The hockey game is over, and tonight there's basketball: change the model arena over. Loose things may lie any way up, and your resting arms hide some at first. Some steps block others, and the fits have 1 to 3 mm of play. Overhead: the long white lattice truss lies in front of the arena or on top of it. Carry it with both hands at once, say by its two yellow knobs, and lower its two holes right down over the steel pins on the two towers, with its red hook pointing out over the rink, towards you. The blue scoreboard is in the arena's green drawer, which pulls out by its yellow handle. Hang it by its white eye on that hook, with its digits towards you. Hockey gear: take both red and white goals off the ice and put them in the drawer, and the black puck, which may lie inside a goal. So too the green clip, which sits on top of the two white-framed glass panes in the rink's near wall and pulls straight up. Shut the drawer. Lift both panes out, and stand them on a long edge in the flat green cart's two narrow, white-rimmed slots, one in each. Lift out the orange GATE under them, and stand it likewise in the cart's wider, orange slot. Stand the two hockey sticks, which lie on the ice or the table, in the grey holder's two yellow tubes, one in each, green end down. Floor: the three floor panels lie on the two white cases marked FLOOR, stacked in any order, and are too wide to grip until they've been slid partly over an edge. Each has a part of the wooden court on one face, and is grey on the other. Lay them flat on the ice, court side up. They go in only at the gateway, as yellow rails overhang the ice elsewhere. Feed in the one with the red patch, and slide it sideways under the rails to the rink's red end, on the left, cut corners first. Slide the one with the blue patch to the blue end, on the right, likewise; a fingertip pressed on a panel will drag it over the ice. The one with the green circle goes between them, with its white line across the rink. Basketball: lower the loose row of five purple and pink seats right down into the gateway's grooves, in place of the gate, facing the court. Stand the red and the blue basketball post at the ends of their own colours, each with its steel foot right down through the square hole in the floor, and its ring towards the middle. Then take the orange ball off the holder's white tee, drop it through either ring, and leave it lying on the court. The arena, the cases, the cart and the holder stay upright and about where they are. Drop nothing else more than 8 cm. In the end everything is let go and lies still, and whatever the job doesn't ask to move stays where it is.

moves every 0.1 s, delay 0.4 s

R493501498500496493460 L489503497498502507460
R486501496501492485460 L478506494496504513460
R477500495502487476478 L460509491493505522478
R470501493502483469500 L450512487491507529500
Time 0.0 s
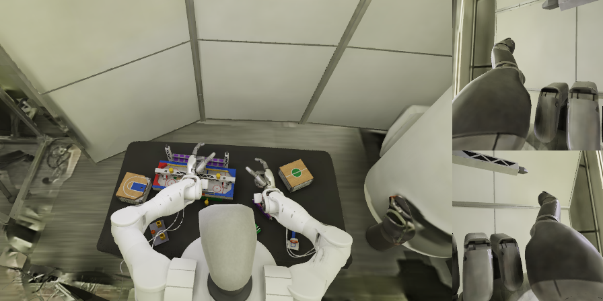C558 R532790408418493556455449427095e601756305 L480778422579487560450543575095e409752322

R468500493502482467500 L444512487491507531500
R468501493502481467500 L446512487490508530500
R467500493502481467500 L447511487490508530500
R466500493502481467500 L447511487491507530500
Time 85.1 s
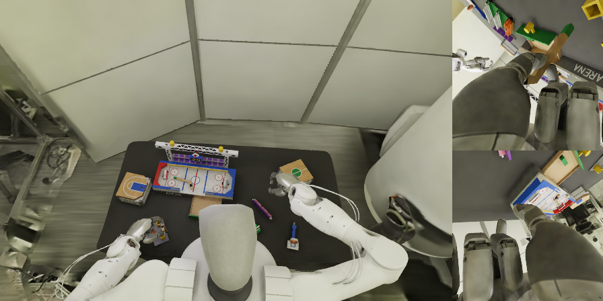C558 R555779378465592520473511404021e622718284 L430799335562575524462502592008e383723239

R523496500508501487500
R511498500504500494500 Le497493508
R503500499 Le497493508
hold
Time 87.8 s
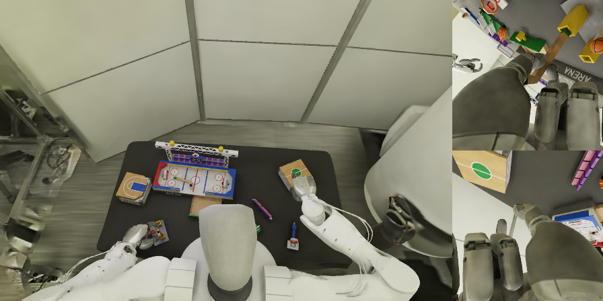C558 R579775378509587549488550414021e625721271 L426805332560576526461499592008e379713252

L501504500
hold
hold
hold
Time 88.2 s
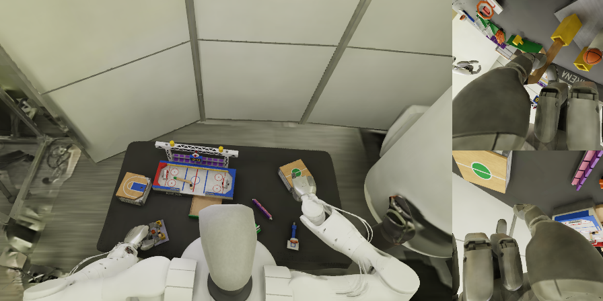C558 R579775378509587549488550414021e625721271 L426808332560576526461498592008e378715257

hold
L500500500500500499540
L500500500500500499540
L500500500500500500540
L500500500500500500519
L500500500500500500509
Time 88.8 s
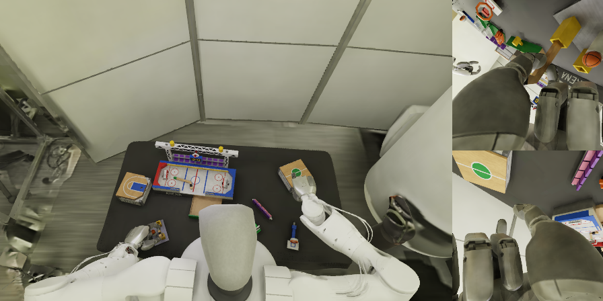C558 R579775378509587549488550414021e625721271 L426809332560576526461499592012e377715258

hold
hold
hold
hold
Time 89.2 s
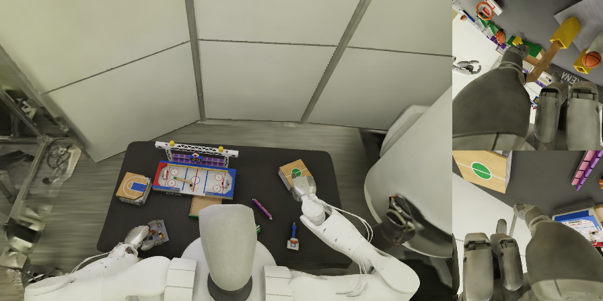C558 R579775378509587549488550414021e625721271 L426809332560575526461499592056e377715258

L494492498
L488485495
L480473493
L476463492
L485456495e517467471
L495452499e516434521
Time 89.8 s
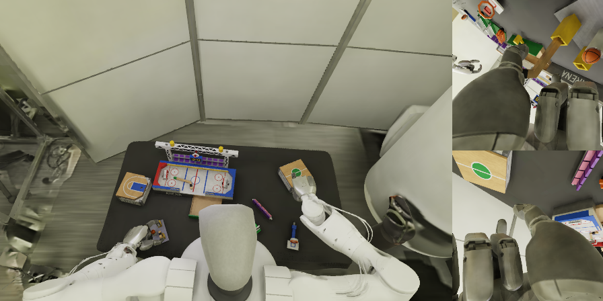C558 R579775378509587549488550414021e625721271 L424807332560575526462499592057e379713255

L521477517500505505500
L545500534498509509500e488500546
L552508541499509509500e483522547
L553511540499510509500
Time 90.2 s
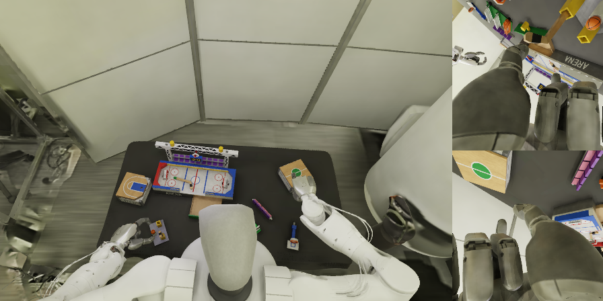C558 R579775378509587549488550414021e625721271 L418793329560575526461499592057e384704243

L552510541499510509500
L552510542499509509500
L553509541500509509500
L553509541500509508500
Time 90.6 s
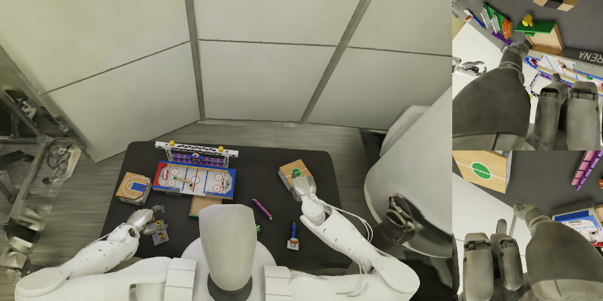C558 R579775378509587549488550414021e625721271 L432789342554582520470496595057e380700260

L553509542499509508500
L554509541499510509500
L554509541500510509500
L554509541500509509500
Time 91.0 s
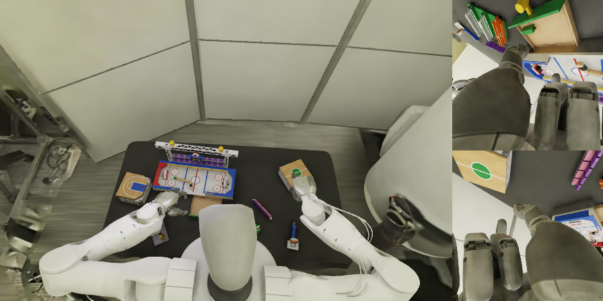C558 R579775378509587549488550414021e625721271 L456794362542590511486495599057e378725282

L554508540499509509500
L553508539499509509500
L539506528500507506500
L527503517500505504500
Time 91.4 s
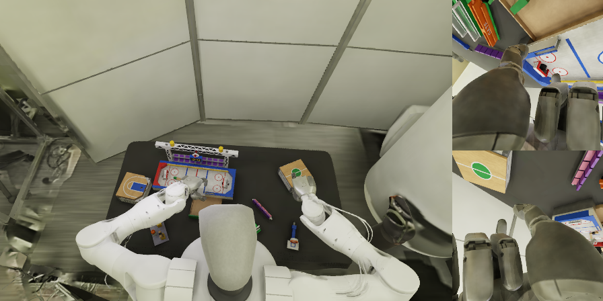C558 R579775378509587549488550414021e625721271 L477799381530595504500495600057e391743306

L512502508499502502500
L504500502
hold
hold
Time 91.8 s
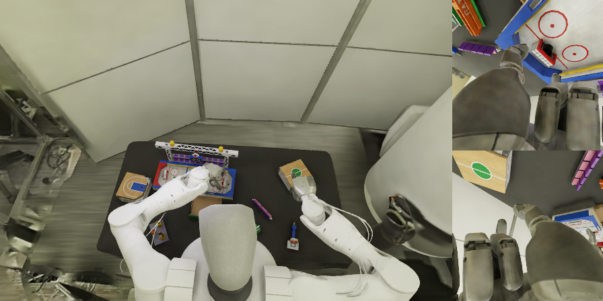C558 R579775378509587549488550414021e625721271 L495802396520598501511497599057e409749324

hold
L501506499
L502512499
L503517499
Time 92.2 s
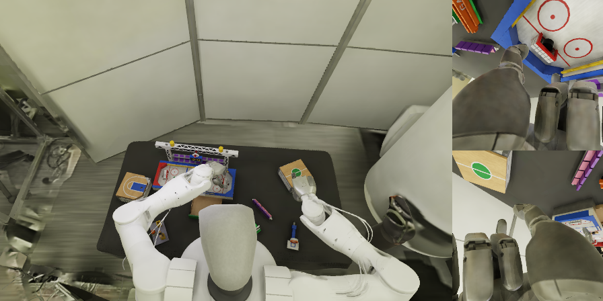C558 R579775378509587549488550414021e625721271 L497803397519598500513498599057e412749326

L504519500
L503513500
L501505499
L500501500
hold
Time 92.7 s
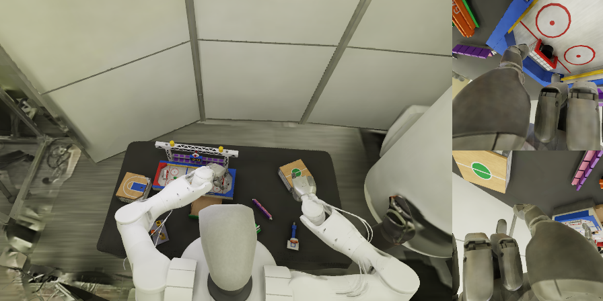C558 R579775378509587549488550414021e625721271 L498808397519598500513498599057e414751326

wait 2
L500501500501501500460
L500501500500501500460
L500500500500500500460
L500500500500500500460
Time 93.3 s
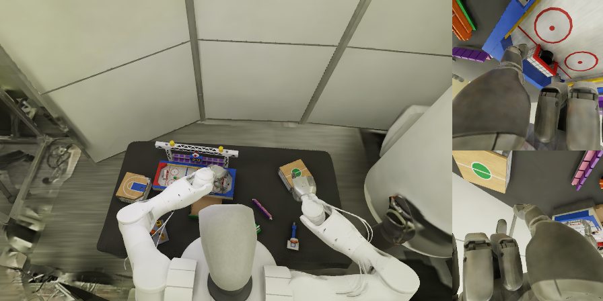C558 R579775378509587549488550414021e625721271 L499810397519598500513498599057e415752326

L500500500500500500460
hold
hold
hold
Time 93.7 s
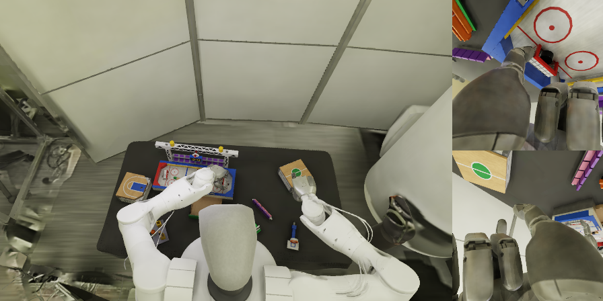C558 R579775378509587549488550414021e625721271 L499811397519598500513497599043e415751326

hold
Le499486506
Le500473512
Le500480509
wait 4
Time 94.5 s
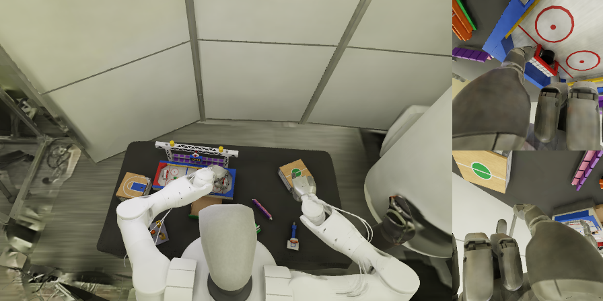C558 R579775378509587549488550414021e625721271 L499810397519598500514497599043e414746329

L499495500
L500490500
L501482500
L500476500
L500469501
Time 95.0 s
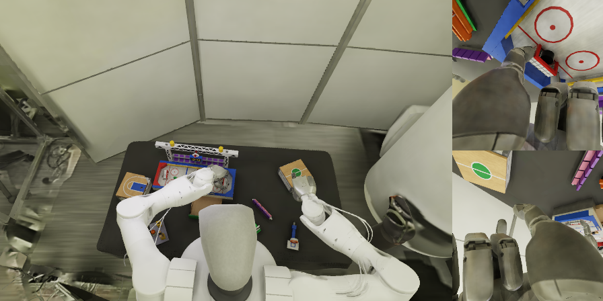C558 R579775378509587549488550414021e625721271 L499810397519598500514497599043e414744329

L500465501
L500473501
L500482500
L500491499
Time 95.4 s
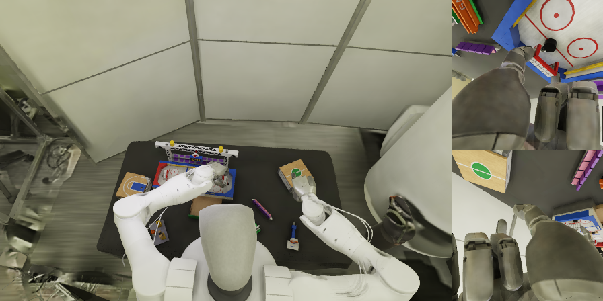C558 R579775378509587549488550414021e625721271 L499802397519598500513498599043e413741329

L500497500
hold
hold
L500500499e499500500
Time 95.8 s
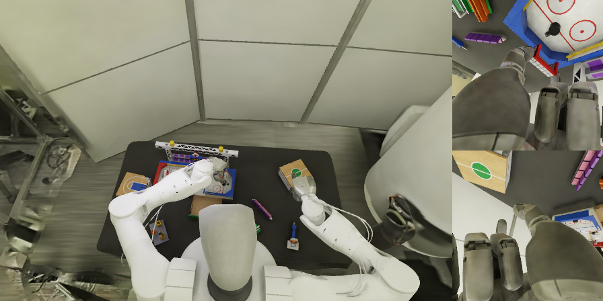C558 R579775378509587549488550414021e625721271 L499792397519598500513497599043e411737329

L497500497501504500490e496499498
L494501494502508499490e490498494
L490502490503511498490e485497491
L487503485504514499490e481495488
L484505479503516499490e479494486
L481506474502518499490e478494484
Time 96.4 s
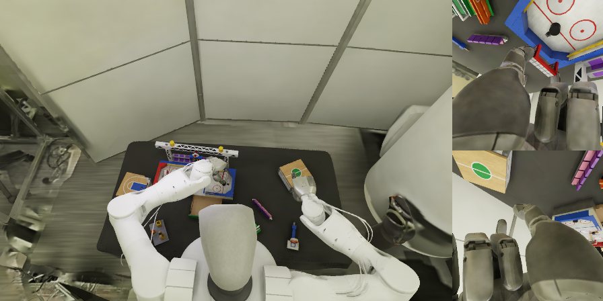C558 R579775378509587549488550414021e625721271 L498792396519598500518496598043e409737328

L478507469502520500490e477494481
L476508464501521501490e478494480
L474510461500521502490e479493479
L472510459499520502490e480493479
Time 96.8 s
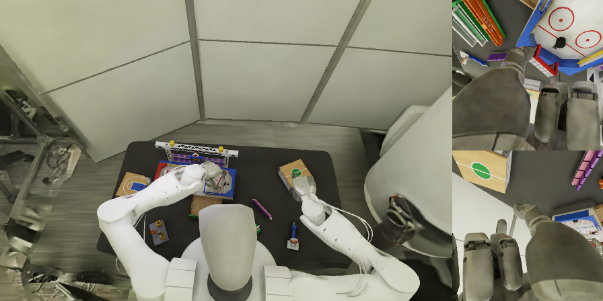C558 R579775378509587549488550414021e625721271 L493793388521598500539491592043e402735323

L473508460498519503490e483493480
L475507463498517503490e486494482
L478506469498514502490e489496485
L483505477498510502490e492497489
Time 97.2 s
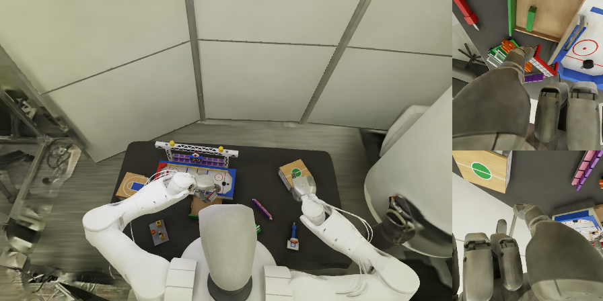C558 R579775378509587549488550414021e625721271 L483797371519598494566492574043e393732315

L490503486499506501490e496498494
L496501495e498499498
hold
hold
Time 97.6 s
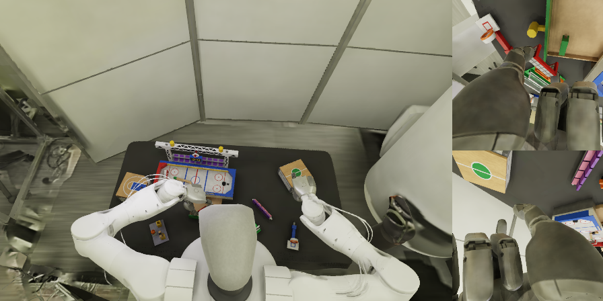C558 R579775378509587549488550414021e625721271 L473800356513598488582497557043e387730307

hold
hold
L500507509
L501514518
